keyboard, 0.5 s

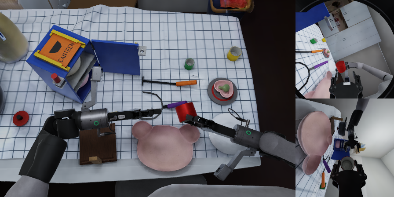R 128 715 215, -94 -2 33, -3 -99 -14, 58. L 21 682 231, 99 1 13, 6 -93 -37, 65. Camera 856, 0 93 37, 100 0 0

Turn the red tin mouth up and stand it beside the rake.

R> a16 f2 w74 k27 e9 j4 x6 L> a117 r34 w2 i12 q5 j16 x12
